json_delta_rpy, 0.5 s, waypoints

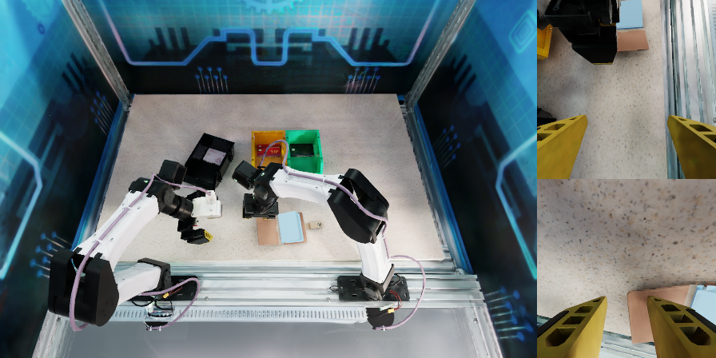R 217 36 36, -2 19 -98, 4 -98 -19, 43. L 170 168 106, 1 -57 -82, -100 -3 1, 91. Camera -172 2 942, 50 0 -87, 0 -100 1

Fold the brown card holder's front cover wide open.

{"right": {"position": {"x": 2.5, "y": -2.1, "z": -19.3}, "rotation": {"roll": -1.0, "pitch": -0.6, "yaw": -0.4}, "grip": 0.48}, "left": {"position": {"x": 0.0, "y": 0.0, "z": -0.5}, "rotation": {"roll": 0.0, "pitch": 0.0, "yaw": 0.1}, "grip": 0.98}}
